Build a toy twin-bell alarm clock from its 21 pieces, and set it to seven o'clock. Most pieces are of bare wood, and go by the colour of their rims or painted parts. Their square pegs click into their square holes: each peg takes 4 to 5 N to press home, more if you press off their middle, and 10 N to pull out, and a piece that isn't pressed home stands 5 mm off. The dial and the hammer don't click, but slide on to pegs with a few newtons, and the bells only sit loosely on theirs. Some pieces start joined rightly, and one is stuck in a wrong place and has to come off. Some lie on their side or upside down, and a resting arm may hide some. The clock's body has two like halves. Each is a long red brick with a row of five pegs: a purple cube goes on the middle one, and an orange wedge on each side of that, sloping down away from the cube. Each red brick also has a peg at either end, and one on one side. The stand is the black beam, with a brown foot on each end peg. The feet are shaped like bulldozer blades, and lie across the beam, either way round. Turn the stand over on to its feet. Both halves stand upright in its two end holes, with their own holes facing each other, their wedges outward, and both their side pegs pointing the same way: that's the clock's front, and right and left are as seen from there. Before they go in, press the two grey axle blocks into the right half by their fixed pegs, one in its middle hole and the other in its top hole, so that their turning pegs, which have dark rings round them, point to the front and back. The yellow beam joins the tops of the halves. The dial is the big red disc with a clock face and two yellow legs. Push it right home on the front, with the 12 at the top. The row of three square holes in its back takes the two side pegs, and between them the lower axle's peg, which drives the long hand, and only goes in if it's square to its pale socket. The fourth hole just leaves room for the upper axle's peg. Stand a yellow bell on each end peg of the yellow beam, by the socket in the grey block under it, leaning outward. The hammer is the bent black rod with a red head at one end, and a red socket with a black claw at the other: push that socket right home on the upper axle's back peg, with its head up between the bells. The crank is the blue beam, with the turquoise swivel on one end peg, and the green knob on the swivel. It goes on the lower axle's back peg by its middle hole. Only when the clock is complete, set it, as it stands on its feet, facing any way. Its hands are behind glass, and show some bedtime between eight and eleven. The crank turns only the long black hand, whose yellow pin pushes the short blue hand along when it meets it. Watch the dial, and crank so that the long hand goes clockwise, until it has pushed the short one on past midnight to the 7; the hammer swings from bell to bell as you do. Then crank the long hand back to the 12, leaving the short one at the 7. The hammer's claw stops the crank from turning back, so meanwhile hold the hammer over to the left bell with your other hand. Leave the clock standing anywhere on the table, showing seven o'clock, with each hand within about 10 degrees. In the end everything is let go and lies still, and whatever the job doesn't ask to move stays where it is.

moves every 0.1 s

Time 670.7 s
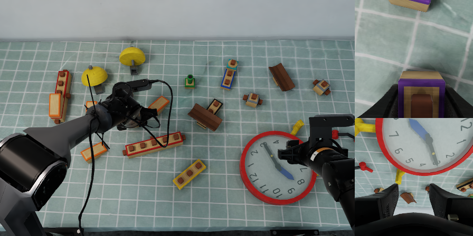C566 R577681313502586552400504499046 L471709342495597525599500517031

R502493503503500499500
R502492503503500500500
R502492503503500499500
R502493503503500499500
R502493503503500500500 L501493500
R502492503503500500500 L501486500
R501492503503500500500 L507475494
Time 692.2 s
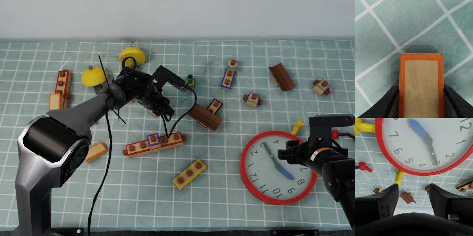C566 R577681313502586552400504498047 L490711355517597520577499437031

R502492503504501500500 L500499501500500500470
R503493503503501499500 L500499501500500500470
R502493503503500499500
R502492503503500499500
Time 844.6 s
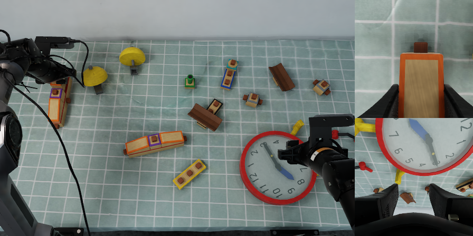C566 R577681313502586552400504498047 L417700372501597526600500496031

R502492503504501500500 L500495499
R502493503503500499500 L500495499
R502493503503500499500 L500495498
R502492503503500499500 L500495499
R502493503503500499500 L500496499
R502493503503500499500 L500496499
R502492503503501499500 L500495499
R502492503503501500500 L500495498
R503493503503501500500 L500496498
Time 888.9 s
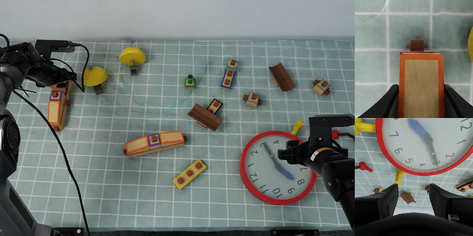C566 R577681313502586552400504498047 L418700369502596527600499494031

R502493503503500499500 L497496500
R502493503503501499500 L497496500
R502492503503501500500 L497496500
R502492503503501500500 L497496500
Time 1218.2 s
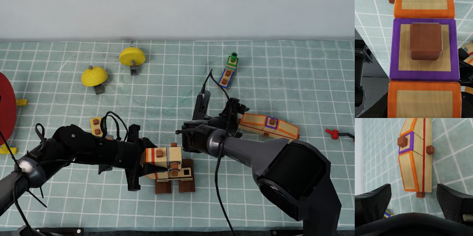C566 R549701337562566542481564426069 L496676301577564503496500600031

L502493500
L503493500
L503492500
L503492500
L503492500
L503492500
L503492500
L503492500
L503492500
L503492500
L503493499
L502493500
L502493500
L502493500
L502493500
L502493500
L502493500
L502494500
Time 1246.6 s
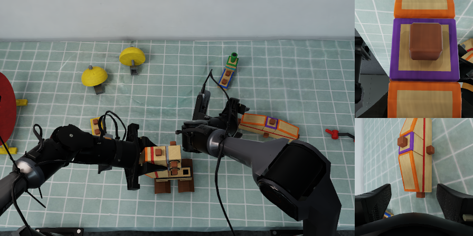C566 R549701337562566542481564426069 L495675301578563504495500600031

L498497499
L498497499
L499497499
L500497500
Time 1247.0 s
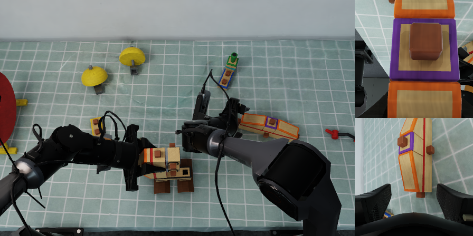C566 R549701337562566542481564426069 L495676300577564503497499600031

L501496500
L501495501
L501495501
L501495501
L501495501
L501495501
L501495501
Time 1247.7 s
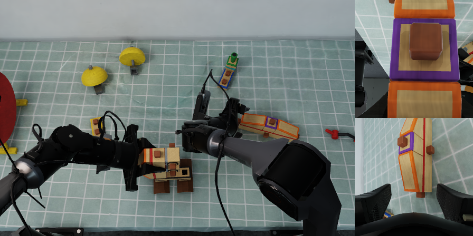C566 R549701337562566542481564426069 L494676300577564503497499600031

L501496501
L501496501
L502496501
L502497501
L502497501
L502497501
L501497501
L502497501
L502497501
L502497501
L502497501
L502497501
L501497501
L500496501
L500495500
L501495500
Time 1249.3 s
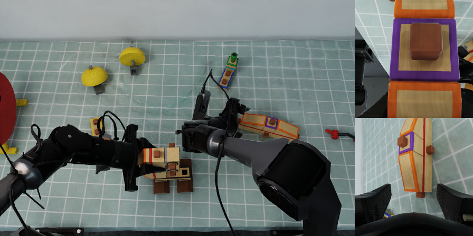C566 R549701337562566542481564426069 L494675300577564503497499600031

L502495501
L502497501
L501500500
L501501500
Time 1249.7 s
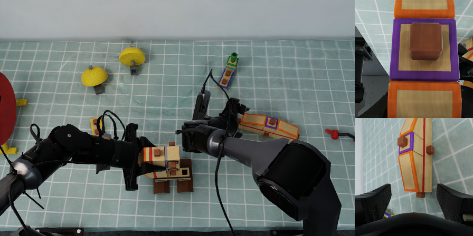C566 R549701337562566542481564426069 L495674301577563504496499600031

L501502500
L500502500
L500502500
L501502500
L501502500
L500502500
L500502500
L500502500
L501502500
L500502500
L500502500
L500502500
L500502500
L500502500
L500502500
L500502500
L500502500
L500502500
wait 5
L500502499
L500503499
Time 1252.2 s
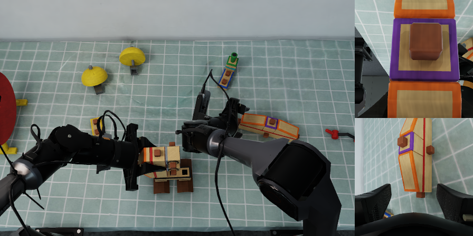C566 R549701337562566542481564426069 L495674301577563504496498600031

L500504499
L500503500
L500503500
L500502500
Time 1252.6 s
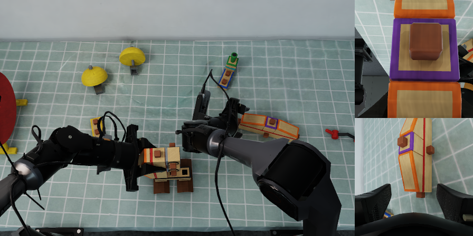C566 R549701337562566542481564426069 L495675300578563504496498600031

L500503500
L500504500
L499506500
L499508500
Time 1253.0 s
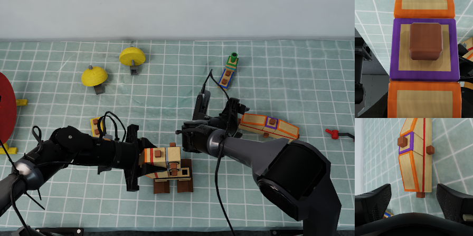C566 R549701337562566542481564426069 L495675301578562504496498600031

L499507500
L498507499
L497507499
L497507499
L497507499
L497507499
L497507499
L497507499
L498507499
L498506499
L498506499
L495506499
L493505500498500503490
L494505500498501503490
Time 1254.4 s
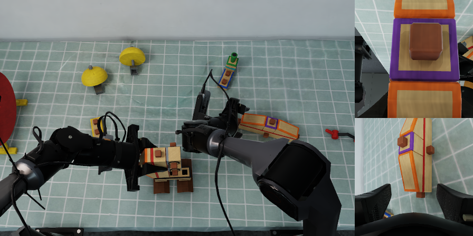C566 R549701337562566542481564426069 L495675301579562504496498600031

L495505501499500503490
L496505501499501503490
L495505502499501503490
L494505501
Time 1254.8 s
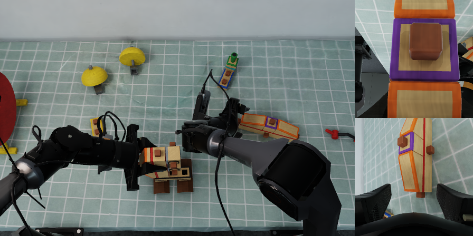C566 R549701337562566542481564426069 L495675301579562504496499600031

L494505501
L494505500
L494505499
L494505498
L495505497
L496505497
L496505497
L497505497
L498505498
L498505499
L499505499
L499505500
L498505501
L497505501
L496505502
L495505502
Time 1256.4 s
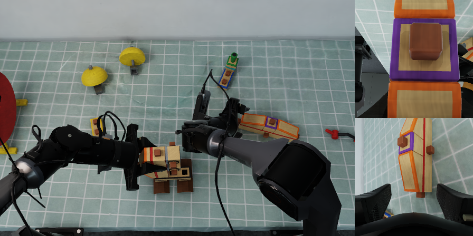C566 R549701337562566542481564426069 L495675301579562504496500600031

L494505502
L493505501
L493505500
L494505498
L494505497
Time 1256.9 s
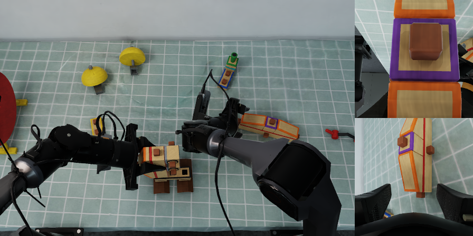C566 R549701337562566542481564426069 L495675301579562504495500600031

L496505497
L497505497
L497505498
L497505499
L497505499
L497505498
L497505498
L497505498
L497505498
L497505498
L497505498
L497505498
L498500499500500501490
L499495501500500500490
L499494499
L498492499502501502490
L498494499
L499495500
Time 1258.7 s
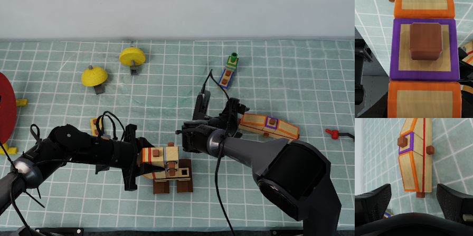C566 R549701337562566542481564426069 L494676301577564503496500600031

L500495501
L501494501
L501494501
L501494501
L501494501
L502493501
L502494501
L502494501
L501494501
L501493501
L501493501
L501494501
L502494501
L501494501
L501493501
L501493501
L502494501
L502494501
L501493501
L501493501
L501493501
L501494501
L501493501
L501494501
L501494501
L502494501
L501494501
L501494501
L501494501
L501494501
L501494501
L501494501
L502494501
L502495500
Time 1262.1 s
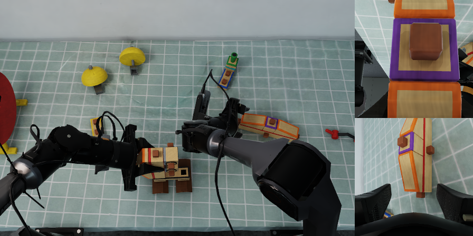C566 R549701337562566542481564426069 L494676301577564504496499600031

L501495501
L501496501
L501496501
L501496500
L501496500
L501496500
L501497501
L501497501
L501497500
L501498500
L501498500
L501498500
L501498500
L501498500
L501498500
L501498500
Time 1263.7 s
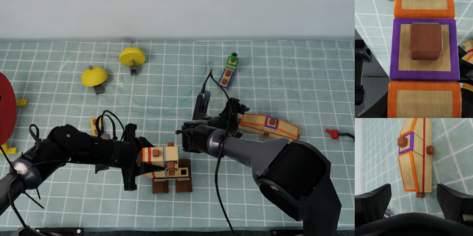C566 R549701337562566542481564426069 L494675301577564504496498600031

hold
hold
hold
hold
L500501499
L501501499
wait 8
L499502501
L498502501499499500490
L499503501
L499503500
L499504500
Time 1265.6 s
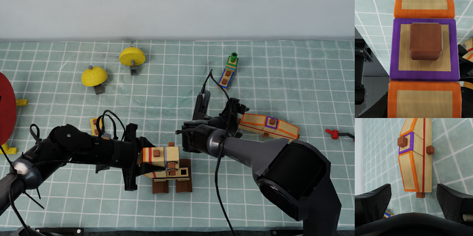C566 R549701337562566542481564426069 L494675301577563504497498600031

L499505500
L499506500
L499506500
L499508500
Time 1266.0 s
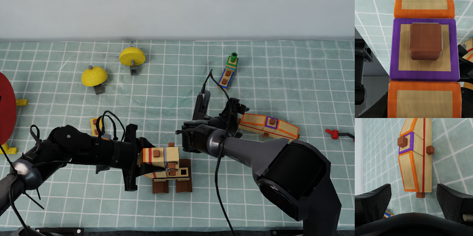C566 R549701337562566542481564426069 L494675301578563504496498600031

L499509500
L499508500
L498507501
L498508500
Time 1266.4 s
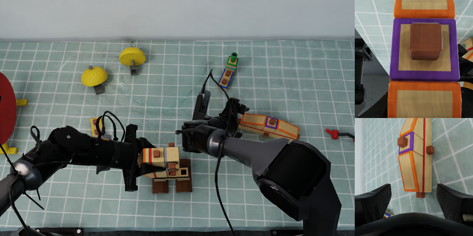C566 R549701337562566542481564426069 L494675301578562504496498600031

L498508500
L498508500
L498508500
L498507500
L498508500
L498508500
L498508500
L498508500
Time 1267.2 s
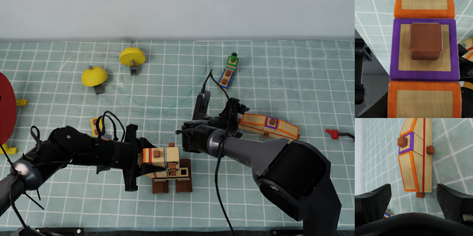C566 R549701337562566542481564426069 L495675301578562504496497600031

L498508500
L498507499
L498507499
L498507499
L498507499
L498507499
L496506499
L494506499498501503490
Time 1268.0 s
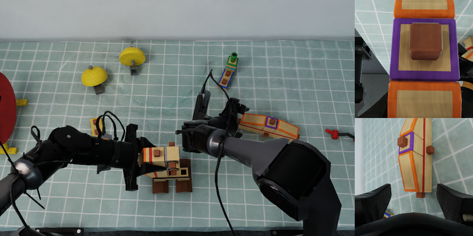C566 R549701337562566542481564426069 L495675301579562504496498600031

L494506499498501503490
L496506500499501503490
L496505500499501503490
L495505500499501503490
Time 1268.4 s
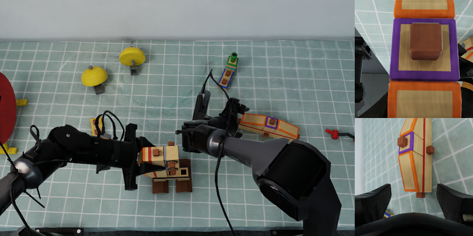C566 R549701337562566542481564426069 L494675301579562504496499600031

L495505500
L494505500
L495505499
L495505498
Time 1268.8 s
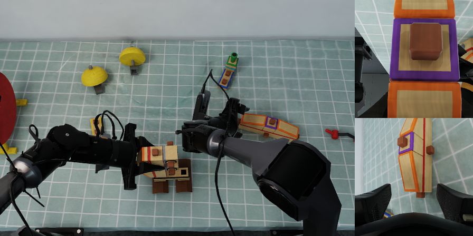C566 R549701337562566542481564426069 L494675301578562504496499600031

L495505497
L496505496
L497505496
L497505495
L498505496
L499506497
L499505498
L499505498
L499506499
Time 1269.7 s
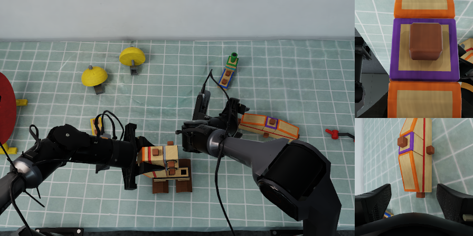C566 R549701337562566542481564426069 L494675301578562504496499600031

L498506500
L497506501
L496506502
L495506501
L495506500
L494506499
L493506498
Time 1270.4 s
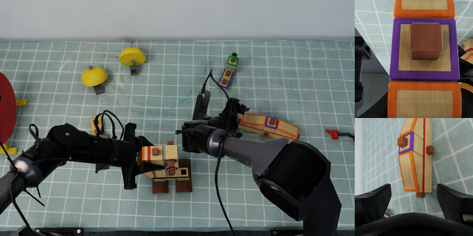C566 R549701337562566542481564426069 L494675301578562504495500600031

L494506497
L495506495
L496506495
L498506495
L498506496
L497506498
L497506498
L497506497
L497506498
L497506498
L497506498
L497506498
L497506498
L497506498
L498504499500500502490
L499502500500500501490
L499500500
L499498500500500500490
L499497500
L499496500
L500495498501501501490
L500494496502502502490
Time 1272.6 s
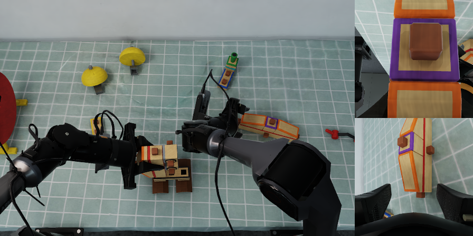C566 R549701337562566542481564426069 L494675301578562504495500600031

L500495497502502502490
L500496498
L501494500
L501493500
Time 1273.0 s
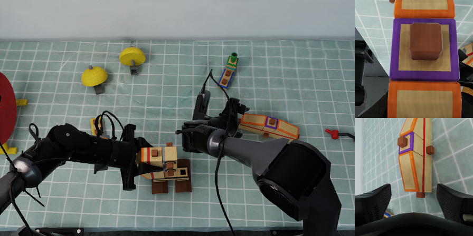C566 R549701337562566542481564426069 L493676301577564503496500600031

L501493500
L501493500
L501493501
L501493500
L501494500
L501494501
L502494501
L501494501
L501494501
L501494501
L501493501
L501493501
L502494501
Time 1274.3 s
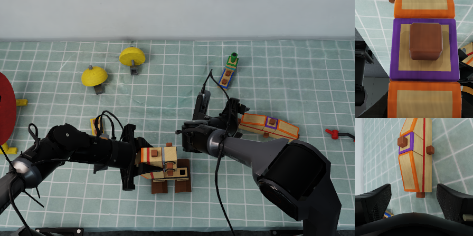C566 R549701337562566542481564426069 L493675301577564503497500600031

L502495501
L502495501
L501495501
L501495501
L501495501
L501495501
L501495501
L501495501
L501497500
hold
